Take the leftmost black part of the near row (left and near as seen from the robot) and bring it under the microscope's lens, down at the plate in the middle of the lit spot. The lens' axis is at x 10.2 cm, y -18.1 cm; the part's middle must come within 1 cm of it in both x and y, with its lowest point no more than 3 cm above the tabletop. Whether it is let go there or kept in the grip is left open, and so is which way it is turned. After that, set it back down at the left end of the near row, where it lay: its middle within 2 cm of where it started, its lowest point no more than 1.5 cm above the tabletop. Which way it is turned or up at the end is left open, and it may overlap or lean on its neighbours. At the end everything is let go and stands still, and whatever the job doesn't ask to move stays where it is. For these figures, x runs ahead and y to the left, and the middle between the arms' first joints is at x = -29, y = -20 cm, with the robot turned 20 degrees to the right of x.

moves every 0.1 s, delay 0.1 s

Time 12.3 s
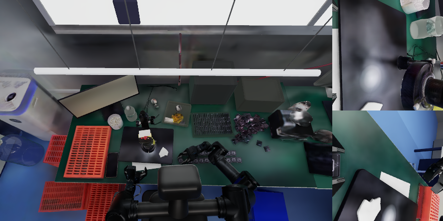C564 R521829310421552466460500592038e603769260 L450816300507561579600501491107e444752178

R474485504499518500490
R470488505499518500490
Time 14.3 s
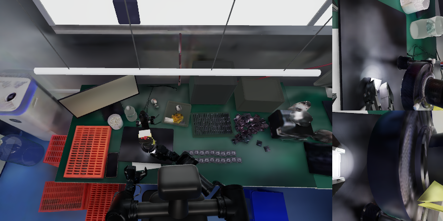C564 R471827327421551534541502591038e573780250 L450816300507561579600501491107e444752178

R494500505502500499490
R493500504
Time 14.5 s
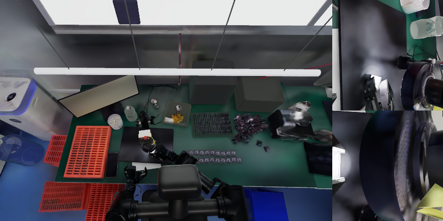C564 R470828328422552535541500591038e573779252 L450816300507561579600501491107e444752178

R492500502
R493499503e503498514
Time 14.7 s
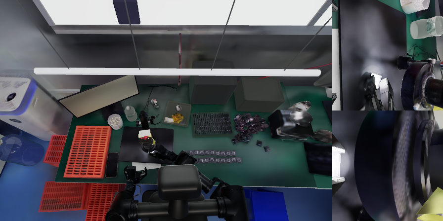C564 R469828328422552535541500591038e573779253 L450816300507561579600501491107e444752178

R496498502e505498513
R500498503
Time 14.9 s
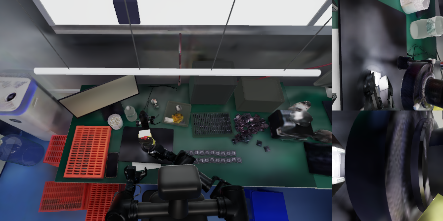C564 R468828328422552535541500591038e573779254 L450816300507561579600501491107e444752178

R499499501
hold
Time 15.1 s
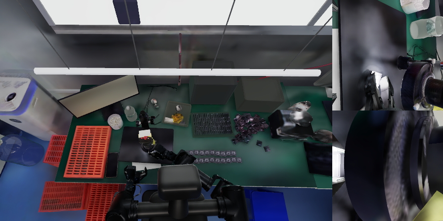C564 R468828328422552535541500591038e574779256 L450816300507561579600501491107e444752178

R499498500
R499498501
